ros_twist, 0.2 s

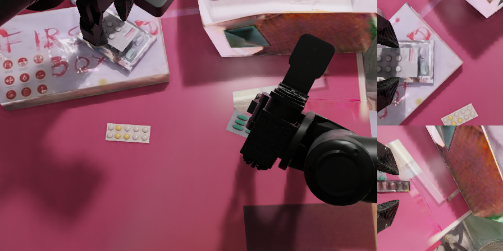R 454 -160 53, 42 -24 -88, -47 -88 1, 43. L 592 141 79, -2 1 -100, -85 52 2, 50. Camera 156 -7 856, 32 1 -95, 3 -100 0

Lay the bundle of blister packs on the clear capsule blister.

right_twist: {linear: {x: -0.017, y: 0.022, z: -0.067}, angular: {x: -0.12, y: 0.01, z: 0.00}}
right_gripper: {position: 0.042}
left_twist: {linear: {x: 0.008, y: -0.014, z: -0.022}, angular: {x: 0.01, y: 0.00, z: 0.00}}
left_gripper: {position: 0.044}
